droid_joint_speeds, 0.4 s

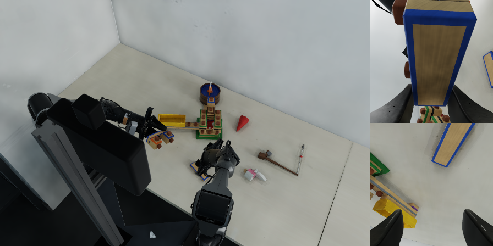R joints 15 71 -34 45 43 74, 216 -132 142, 23 55 -80, -97 6 -24, 56. L joints -22 70 -24 75 -54 24, 185 34 228, 24 -94 -24, -36 15 -92, 31. Camera -346 -411 1176, 51 33 -79, 53 -85 -1

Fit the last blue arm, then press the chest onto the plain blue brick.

[0.03, 0.19, 0.12, 0.01, -0.18, 0.46, 0.42, 0.00, 0.00, 0.00, 0.00, 0.00, 0.00, 1.00]
